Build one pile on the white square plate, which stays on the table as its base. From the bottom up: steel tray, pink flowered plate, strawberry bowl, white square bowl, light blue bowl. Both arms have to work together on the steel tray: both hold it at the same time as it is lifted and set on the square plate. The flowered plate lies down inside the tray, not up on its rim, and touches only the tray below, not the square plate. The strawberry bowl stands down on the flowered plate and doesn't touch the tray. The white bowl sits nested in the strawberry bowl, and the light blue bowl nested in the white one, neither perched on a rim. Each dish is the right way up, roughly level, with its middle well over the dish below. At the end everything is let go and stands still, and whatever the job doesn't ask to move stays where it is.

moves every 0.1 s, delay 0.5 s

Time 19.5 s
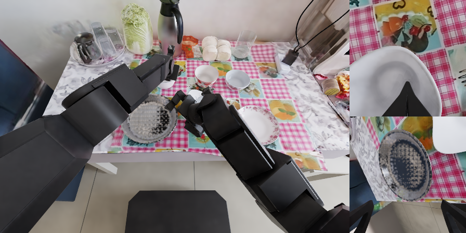C560 R502615315445577533566564461099e574602254 L495637383511588546597501474000e451568298

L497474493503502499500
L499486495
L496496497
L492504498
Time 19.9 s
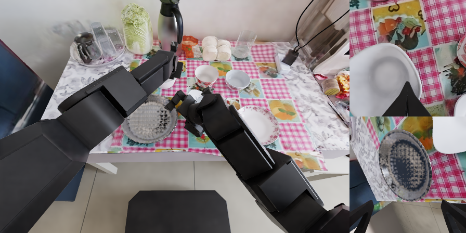C560 R502615315445577533566564461099e574602254 L498629377511589544597500476000e447570297

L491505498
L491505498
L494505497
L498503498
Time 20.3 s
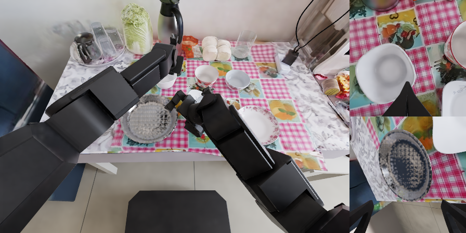C560 R502615315445577533566564461099e574602254 L499621376514587547597498474000e442571296

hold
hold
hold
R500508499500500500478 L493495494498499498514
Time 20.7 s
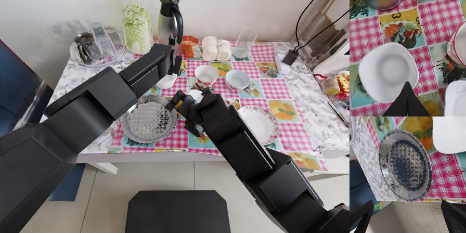C560 R502615315445577533566564461099e574602254 L497622376513588546597499475000e442571295

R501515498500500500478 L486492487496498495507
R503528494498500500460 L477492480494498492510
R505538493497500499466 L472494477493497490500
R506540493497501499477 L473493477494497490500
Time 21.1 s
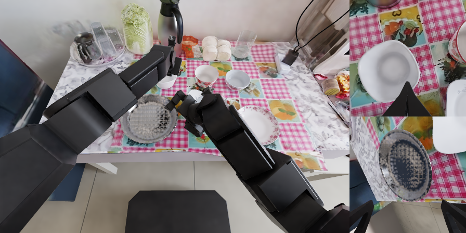C560 R502615315445577533566564461099e575602253 L497623376513588546597499474000e440572294

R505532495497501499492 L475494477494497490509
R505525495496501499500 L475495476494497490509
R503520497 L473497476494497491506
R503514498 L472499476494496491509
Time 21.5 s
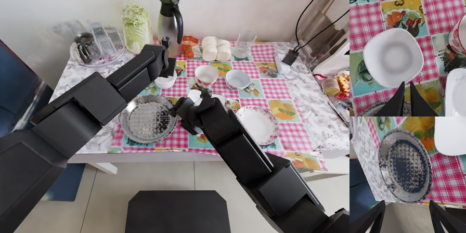C560 R501621315443575534566566465044e575603249 L489621368519590539597490477011e432574290

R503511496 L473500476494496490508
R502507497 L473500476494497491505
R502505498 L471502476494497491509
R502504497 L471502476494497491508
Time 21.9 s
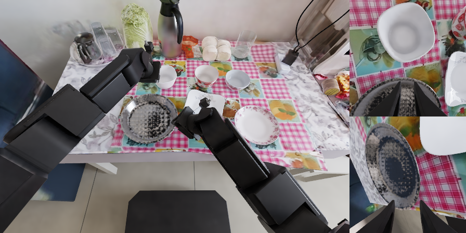C560 R502628315444576533567565464036e575604245 L479620359529590531595476482019e420577281

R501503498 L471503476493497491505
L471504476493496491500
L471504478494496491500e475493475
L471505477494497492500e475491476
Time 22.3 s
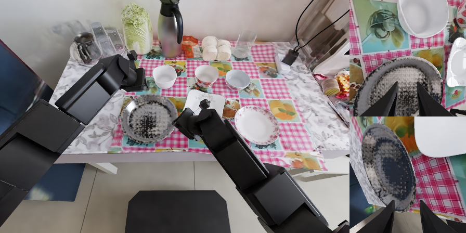C560 R502630314444576533567564463036e575605244 L469621349539589524592462489030e410579271

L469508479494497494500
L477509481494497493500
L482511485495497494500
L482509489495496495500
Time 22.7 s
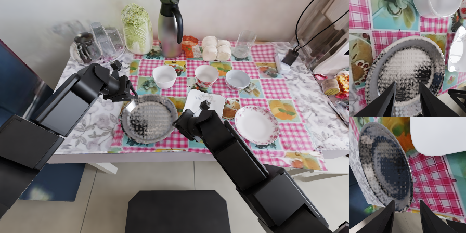C560 R502631314444577532567564462036e575605244 L459623338552584517585448497034e401579261

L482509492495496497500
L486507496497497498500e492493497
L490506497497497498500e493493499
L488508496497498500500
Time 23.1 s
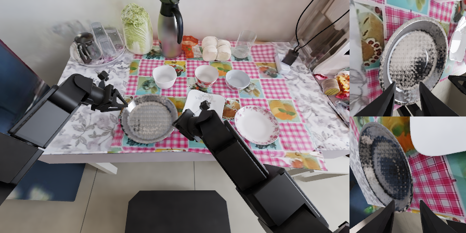C560 R502631314444577532567564462036e575605243 L452626331558580513581441501034e395578253

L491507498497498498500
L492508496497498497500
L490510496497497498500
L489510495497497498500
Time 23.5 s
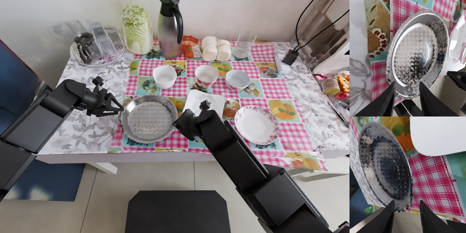C560 R502631314444577532567564462036e575605243 L448628328561579511578438505034e393577250

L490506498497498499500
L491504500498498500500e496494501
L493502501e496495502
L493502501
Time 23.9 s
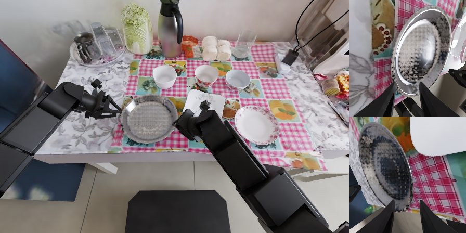C560 R502631314444577532567564462036e575605243 L447630326563577509577436507034e391576249

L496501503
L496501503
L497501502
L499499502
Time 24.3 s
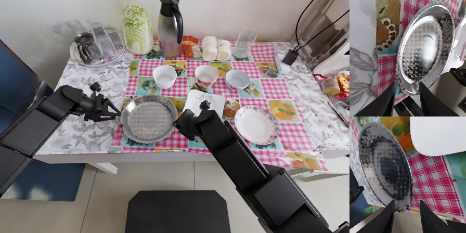C560 R502631314444577532567564462036e575605243 L445631325564576508576436509034e391576248

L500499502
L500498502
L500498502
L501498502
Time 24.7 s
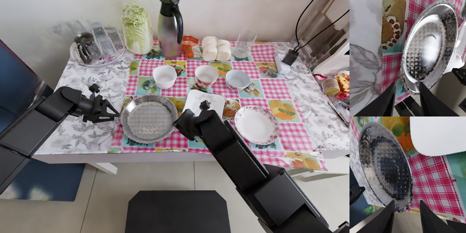C560 R502631314444577532567564462036e575605243 L444632325563577508576436510034e390575248

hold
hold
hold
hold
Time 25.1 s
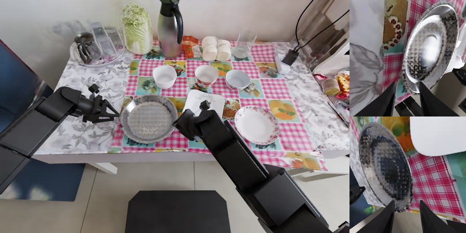C560 R502631314444577532567564462036e575605243 L444632325564577508576436510034e390575248

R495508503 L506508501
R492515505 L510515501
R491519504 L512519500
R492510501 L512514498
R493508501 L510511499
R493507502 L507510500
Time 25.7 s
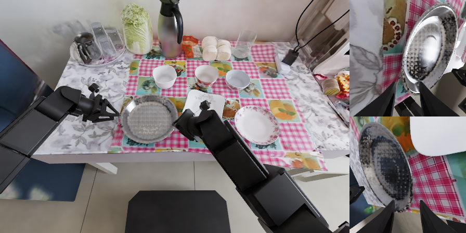C560 R502632314444576533567565463036e574605244 L443632326563577509576436510034e391576249

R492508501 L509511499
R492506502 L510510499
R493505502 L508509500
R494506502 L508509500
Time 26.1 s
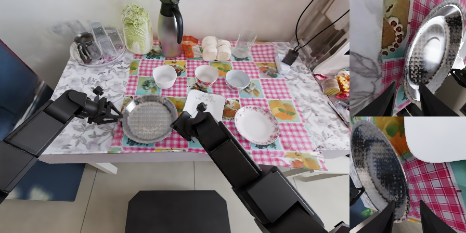C560 R500637316445577532567564463036e572605244 L446637326563577509576436510034e393578250

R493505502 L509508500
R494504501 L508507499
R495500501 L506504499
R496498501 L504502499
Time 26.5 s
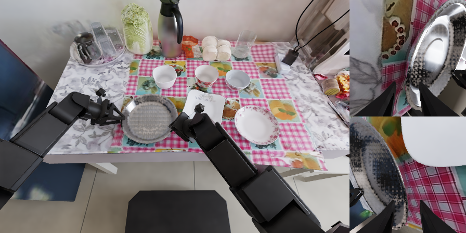C560 R499641316445577532567564462036e571605244 L447640326563577509576436511034e395579250

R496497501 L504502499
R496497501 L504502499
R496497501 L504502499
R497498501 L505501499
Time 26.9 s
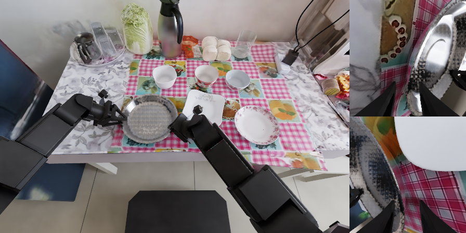C560 R498643316445577532567563462036e570606244 L449642326564577509576436511034e396580251

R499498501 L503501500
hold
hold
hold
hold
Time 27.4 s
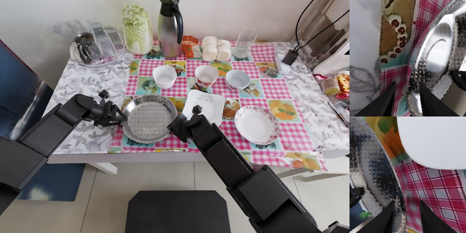C560 R497643316445577532567564462036e570606244 L449642326563577509576436510034e396580251

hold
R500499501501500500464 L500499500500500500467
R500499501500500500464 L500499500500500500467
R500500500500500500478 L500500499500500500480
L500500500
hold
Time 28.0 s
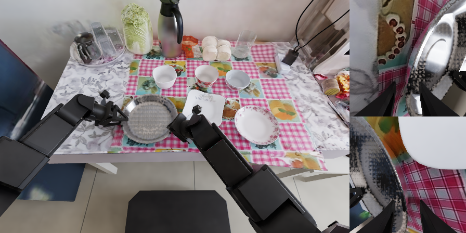C560 R497642316445577532567564462036e569606244 L450643326563577509576436510034e396580251

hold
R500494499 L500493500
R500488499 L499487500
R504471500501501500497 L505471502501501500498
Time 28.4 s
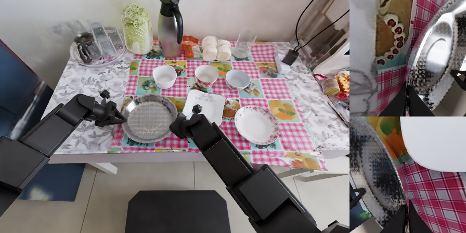C560 R497642317445577532567564462004e569606244 L450642326564577509576436510003e396580251

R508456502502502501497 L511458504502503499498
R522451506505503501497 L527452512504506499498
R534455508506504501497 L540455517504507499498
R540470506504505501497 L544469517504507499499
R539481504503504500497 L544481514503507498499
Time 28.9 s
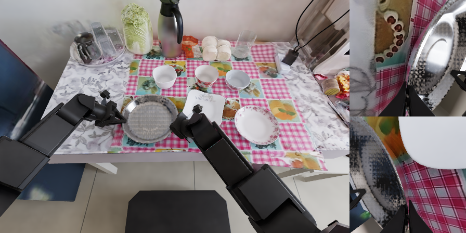C560 R498640316446578530566562458004e570605245 L451641325563578506577437513003e396580252

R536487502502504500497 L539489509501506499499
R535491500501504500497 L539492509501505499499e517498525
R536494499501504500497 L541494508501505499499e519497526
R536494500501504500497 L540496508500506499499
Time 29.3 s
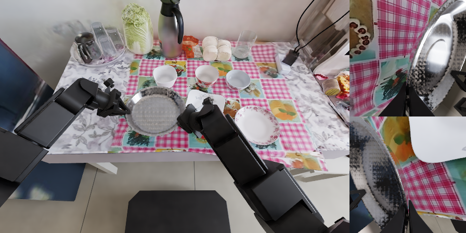C560 R508626318447577536563564456004e575604245 L462626330563577504577437507003e398578258

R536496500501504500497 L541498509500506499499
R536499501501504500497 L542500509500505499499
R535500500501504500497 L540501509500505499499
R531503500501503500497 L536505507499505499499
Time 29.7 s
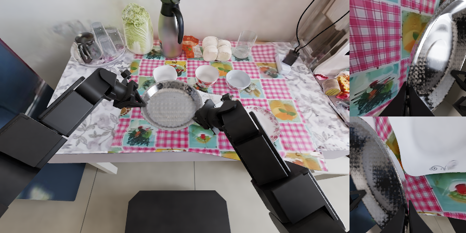C560 R522623319450577539561564452004e584602242 L476623334563577501577437501003e406579267

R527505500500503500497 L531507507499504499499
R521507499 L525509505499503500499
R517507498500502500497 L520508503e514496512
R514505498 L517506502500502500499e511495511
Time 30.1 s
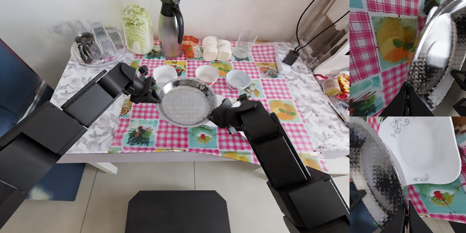C560 R535624320452577543557564449004e590601238 L490623338564577498577436496003e415579275

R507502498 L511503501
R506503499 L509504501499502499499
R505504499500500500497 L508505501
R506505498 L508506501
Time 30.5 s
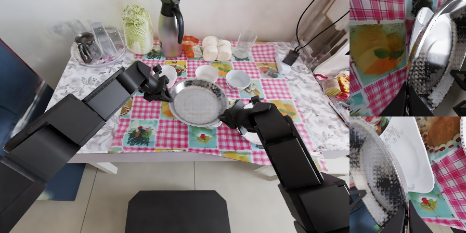C560 R544626321454577545555564447004e594600234 L500626340563577495577436493003e422579281

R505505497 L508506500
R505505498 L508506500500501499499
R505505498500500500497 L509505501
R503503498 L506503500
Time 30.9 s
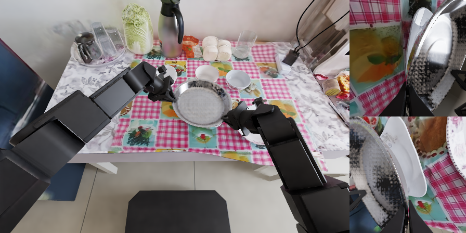C560 R547628321454577545554564446004e594600232 L503628341563577493577436491002e425578283

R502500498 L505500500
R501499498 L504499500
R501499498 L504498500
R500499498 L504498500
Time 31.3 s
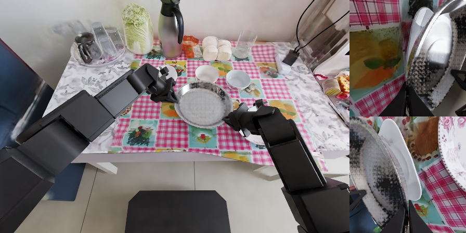C560 R548630321455577545554564446004e595600231 L504630341564577493576436491002e427579284

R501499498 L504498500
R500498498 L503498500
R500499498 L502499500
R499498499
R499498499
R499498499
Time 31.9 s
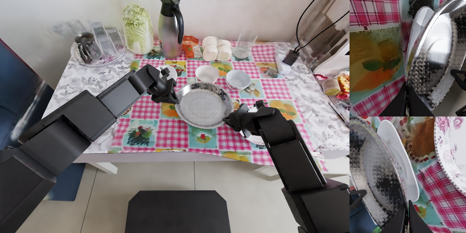C560 R549631321455577545554564445004e595600231 L505631341564577493576436491002e428579284

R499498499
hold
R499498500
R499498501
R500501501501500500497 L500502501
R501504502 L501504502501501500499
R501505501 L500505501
